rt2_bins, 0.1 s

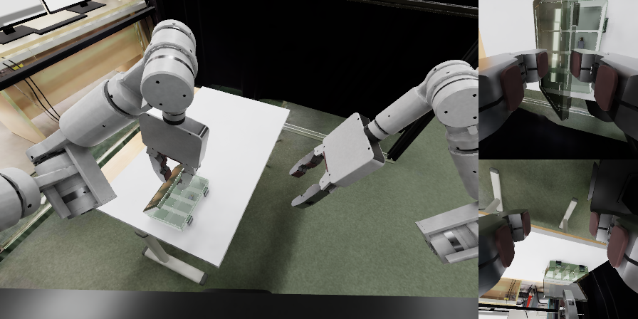R 460 -188 93, 4 42 -91, -100 9 -1, 101. L 458 201 124, 8 23 -97, -35 -90 -24, 44. Base. Head 0 50. Camera 60 -1 717, 64 0 -77, 2 -100 1

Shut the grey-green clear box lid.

0 128 128 128 128 128 128 0 127 127 122 129 127 128 92 128 128 128 128 128
